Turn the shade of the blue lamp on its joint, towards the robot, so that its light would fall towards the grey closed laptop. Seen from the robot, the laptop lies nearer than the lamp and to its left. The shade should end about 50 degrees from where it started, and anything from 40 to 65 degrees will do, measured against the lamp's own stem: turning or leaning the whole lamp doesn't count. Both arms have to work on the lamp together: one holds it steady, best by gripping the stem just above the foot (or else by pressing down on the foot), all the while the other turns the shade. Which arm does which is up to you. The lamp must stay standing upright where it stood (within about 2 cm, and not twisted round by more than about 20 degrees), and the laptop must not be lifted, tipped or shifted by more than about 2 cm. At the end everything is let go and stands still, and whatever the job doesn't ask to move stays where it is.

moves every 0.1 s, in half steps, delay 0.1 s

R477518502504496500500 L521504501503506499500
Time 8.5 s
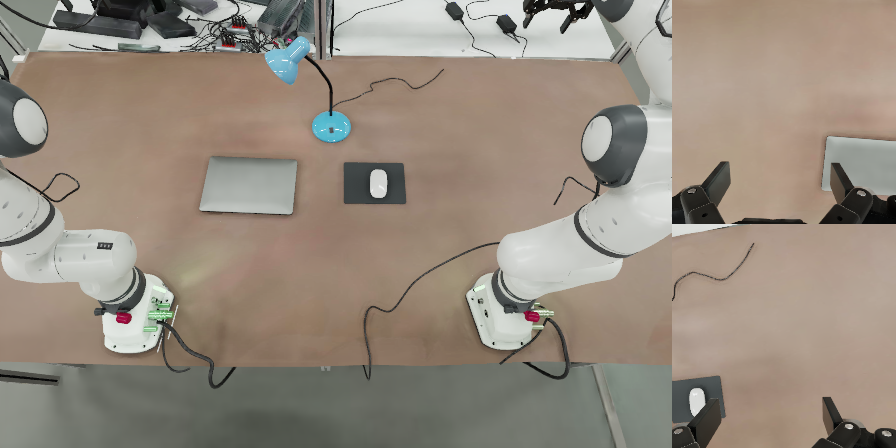C566 R635669455498600507599503488088e627622332 L358665467503600509600497502088e362623344

R451534505509490500500 L546508502507512499500
R436546505512488499500 L559510502510516498500
R459532503509492500500 L538508498505512498500
R465530503509494500500 L533506500506510496500
R455534507509490500500 L544508505508514497500
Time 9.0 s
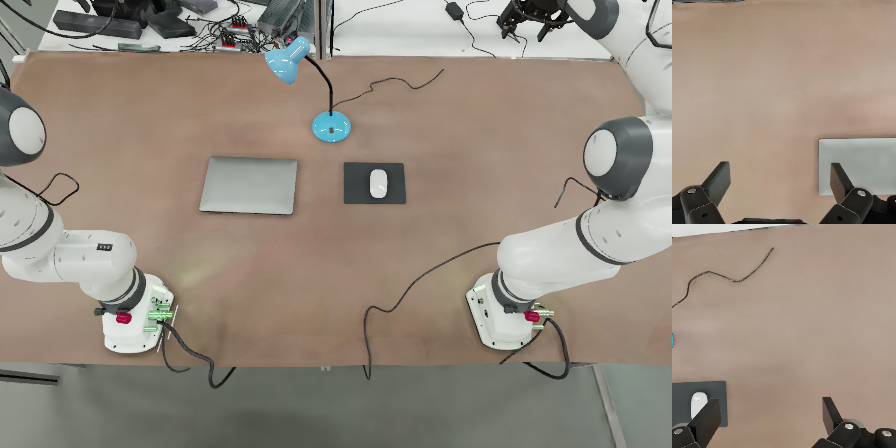C566 R624677456497599513600503495088e625621327 L368666468505599513600496492088e363622341

R436544505511488501500 L558510503510516498500
R459530503509492500500 L538508498505510498500
R465528503508494502500 L535508501505510498500
R454532504510492503500 L543508503508514497500
R437546507511488501500 L558510503508516497500
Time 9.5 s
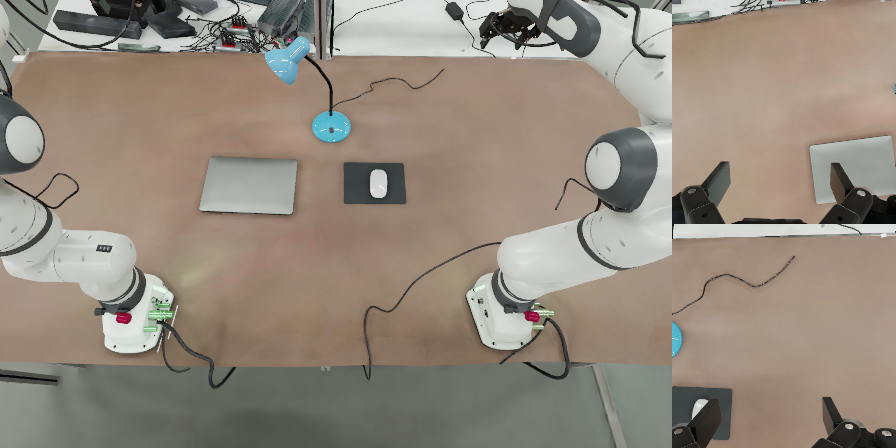C566 R612686458496598520600504504088e624621324 L379668469509598519598495480088e364621338

R458534504509492500500 L538508500505510498500
R463528504508494502500 L535506501505510498500
R455530505510492503500 L546508502508514497500
R437544506511488501500 L557510501509514495500
R458532504508492502500 L538508500506510496500
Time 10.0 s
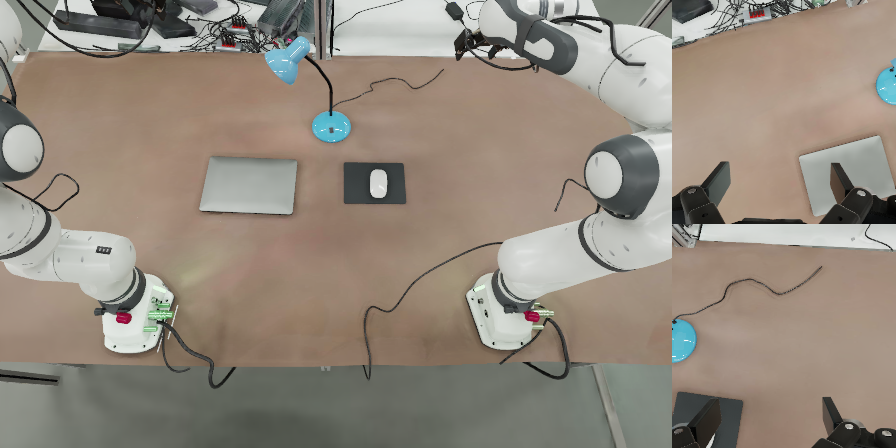C566 R598695459492596528599504514088e623621322 L392670469513596523595495468088e365621336

R464528505508494502500 L535506501505510498500
R455532507510492503500 L546508502507514499500
R437546507512490503500 L558512503510516498500
R457532506507494503500 L537510502506510496500
R463528507507494503500 L533506500506510496500
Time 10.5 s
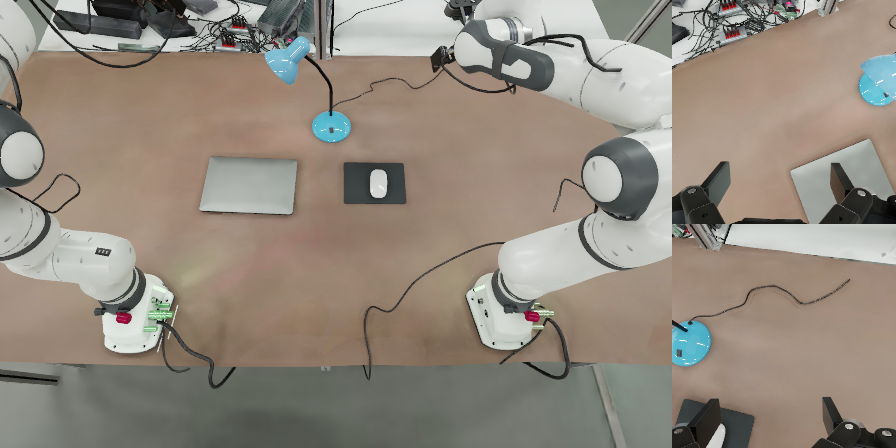C566 R586705460489593535598504522088e622621323 L404673470518594527590495457088e366620335

R452530508510492503500 L544506501507514499500
R437546507512490503500 L559510502508516497500
R459534507508494502500 L539510501505510498500
R463526509507494503500 L533508505506510496500
R452530508507492503500 L545508504508514497500
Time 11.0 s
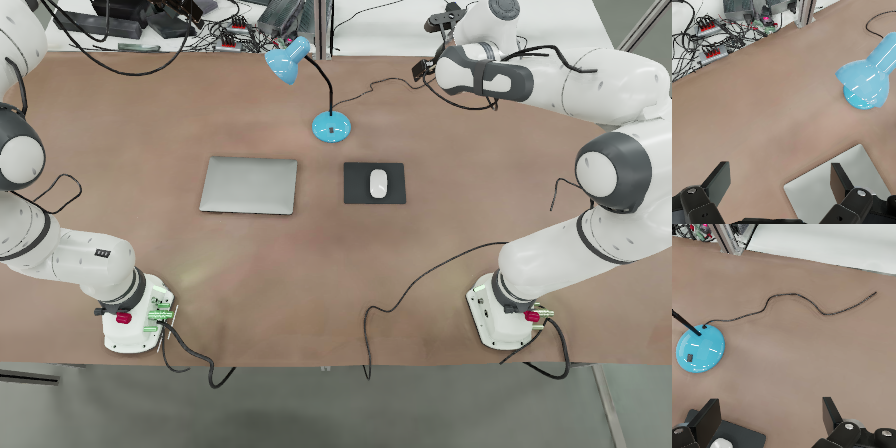C566 R574713462484590541596504529088e620621328 L414675470523592531584497447088e367620334

R437546507509490504500 L558512503508516497500
R461534508508494502500 L539510503505510498500
R463526507510496503500 L535508506505510498500
R455530507509494504500 L545508504508514497500
R437546507511492505500 L558512503508516497500
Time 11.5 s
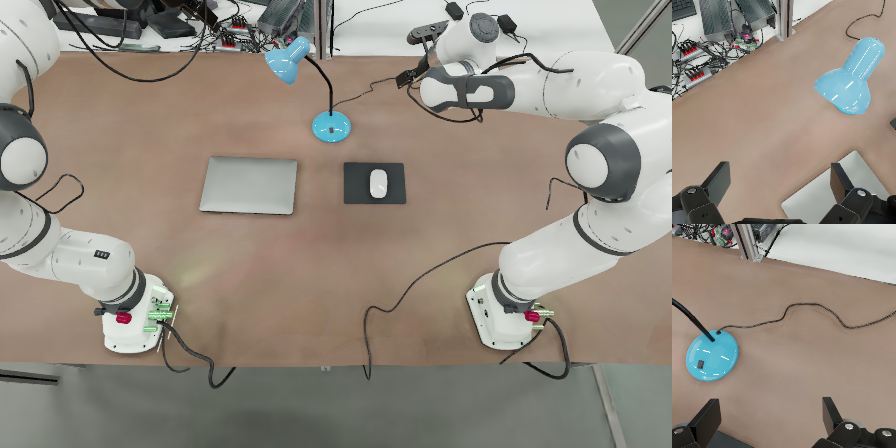C566 R562721464479586546593504535088e618623334 L425677471528590533578499438088e368621335

R460534510507494503500 L538510505505510498500
R463528509507496503500 L535508506505510498500
R454530509507494503500 L545508504508514497500
R438544510511492505500 L560512504509516495500
R459534511507496503500 L538510505506510496500
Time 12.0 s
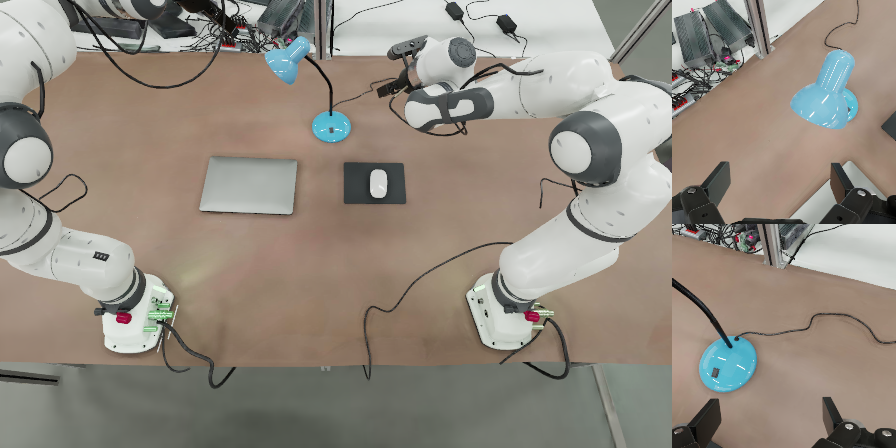C566 R548731465473582550591505542088e614626343 L438679472534587535570502428088e370621338

R464526511507496503500 L535508506505510498500
R453528511509494504500 L543510503507514499500
R437544512510492507500 L560514504508516497500
R459536511507496503500 L539510506506510496500
R464526516507498503500 L534508507506510496500
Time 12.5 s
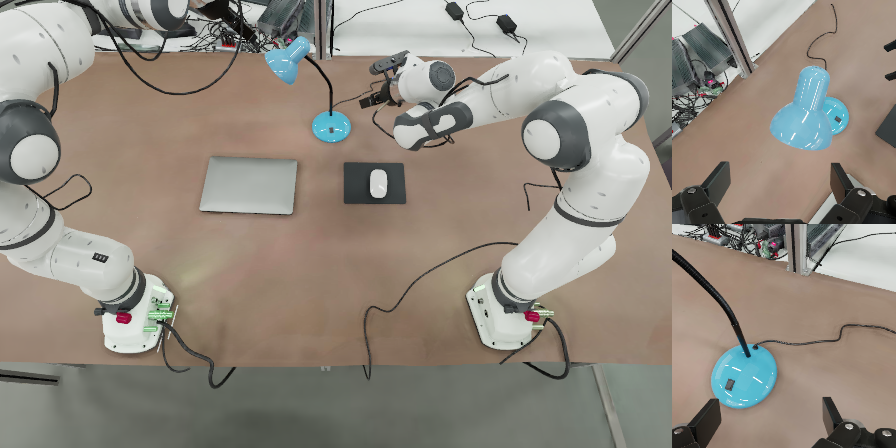C566 R536741467467577554588505547088e607632354 L449683472539585536561505421088e372622341

R454528513509496504500 L544510505508514497500
R439546513510494507500 L559518506508516497500
R462534515507496503500 L540512508505510498500
R465524517507496503500 L531508508505510498500
R464522514507496503500 L535510506505512498500
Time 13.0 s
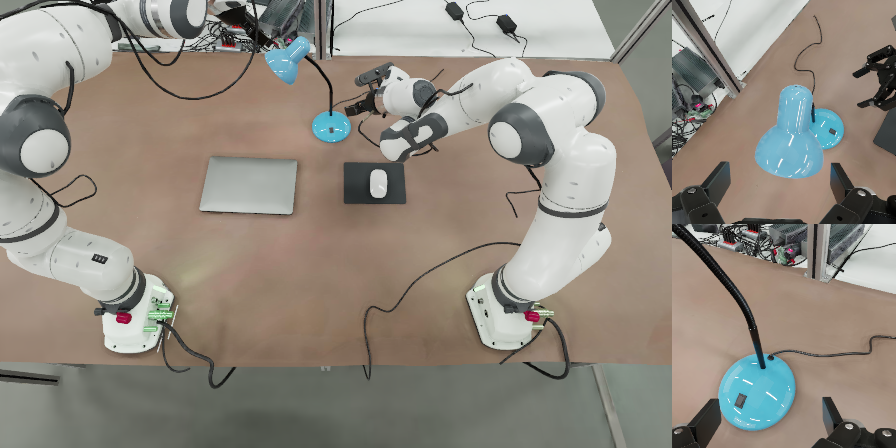C566 R525750470462572557586505551088e597640362 L459686474544582536553509416088e374624346

R458536513506496505500 L541516506506512496500
R467530513505498504500 L531514508505510498500
R476514513505498503500 L522506506504508497500
R485506508 L517502501
R486510507 L513504504503504499500
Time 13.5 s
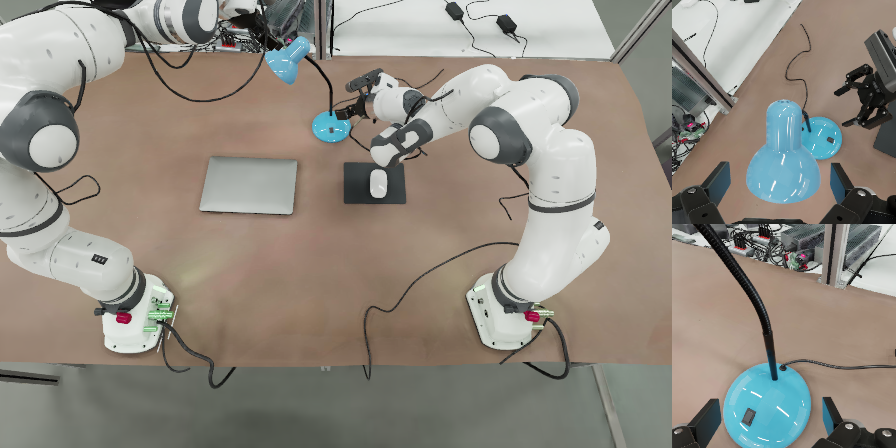C566 R516756472458569559584505554088e592647366 L467689475549580535546511412088e376625349

R491510509504500502500 L511506505
R490510511 L512506503503504499500
R489512508 L511506505
R489508508 L509506504503504499500
R489506508504500502500 L509506504
